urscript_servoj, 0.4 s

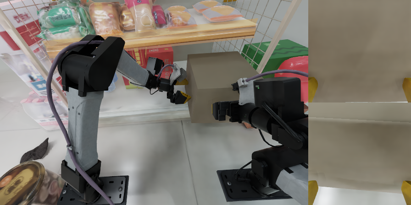R joints 11 19 14 -30 10 6, 217 -234 122, 83 -1 -56, 0 -100 1, 94. L joints -28 124 72 13 60 38, 363 -108 93, -7 -94 -32, -99 9 -6, 94. Camera -94 20 481, 71 5 -70, -3 -100 -9
servoj([0.1871, 0.3360, 0.2475, -0.5204, 0.1679, 0.0994]) # right
rq_move(0) # right
servoj([-0.4949, 2.1681, 1.2580, 0.2282, 1.0479, 0.6717]) # left
rq_move(1) # left

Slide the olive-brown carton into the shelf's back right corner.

servoj([0.1871, 0.3360, 0.2486, -0.5207, 0.1660, 0.0996]) # right
rq_move(1) # right
servoj([-0.5282, 2.2346, 1.2956, 0.2255, 0.9672, 0.6242]) # left
rq_move(0) # left
